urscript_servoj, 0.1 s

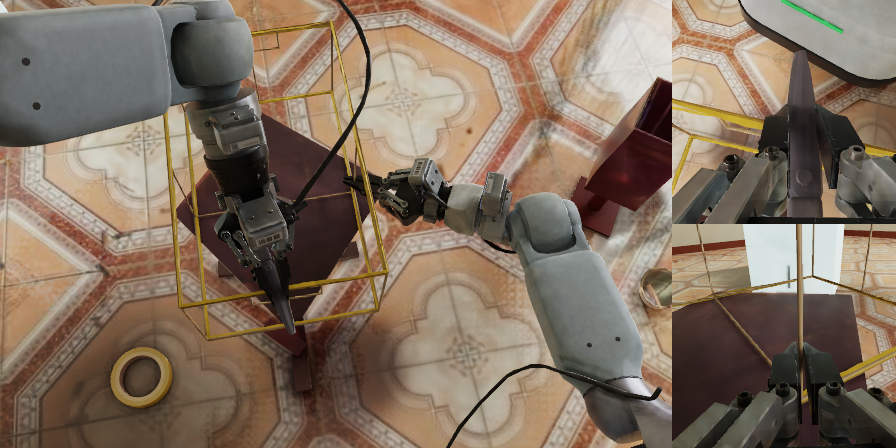R joints -28 70 -9 54 28 10 -60, 574 46 319, 21 96 -18, 98 -21 1, 5. L joints 123 62 -67 -87 -64 -33 80, 334 103 465, -61 -30 -74, -51 85 8, 16. Camera 127 4 1186, 39 6 -92, 14 -99 0
servoj([-0.4920, 1.2202, -0.1508, 0.9490, 0.4845, 0.1790, -1.0536]) # right
rq_move(242) # right
servoj([2.1491, 1.0813, -1.1649, -1.5159, -1.1148, -0.5841, 1.3956]) # left
rq_move(215) # left

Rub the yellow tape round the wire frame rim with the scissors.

servoj([-0.4936, 1.2183, -0.1561, 0.9440, 0.4777, 0.1727, -1.0503]) # right
rq_move(255) # right
servoj([2.1316, 1.0600, -1.1477, -1.5398, -1.0880, -0.5871, 1.3943]) # left
rq_move(255) # left
